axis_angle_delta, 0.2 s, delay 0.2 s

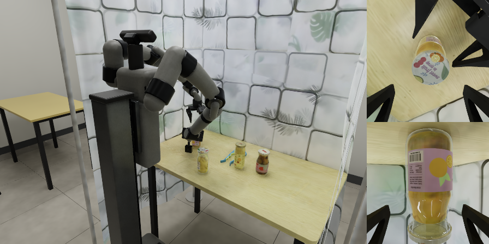R 468 63 94, 87 28 -42, -30 95 0, 85. L 496 75 179, -1 -1 -100, -81 58 0, 80. Camera -630 -764 681, 72 61 -34, 65 -76 0

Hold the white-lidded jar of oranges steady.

right position: 1.4 0.7 -1.3; rotation: -0.13 -0.13 0.98 0.4; gripper: 8.5
left position: -0.3 0.2 -1.3; rotation: 0.01 -0.99 -0.13 0.1; gripper: 8.0
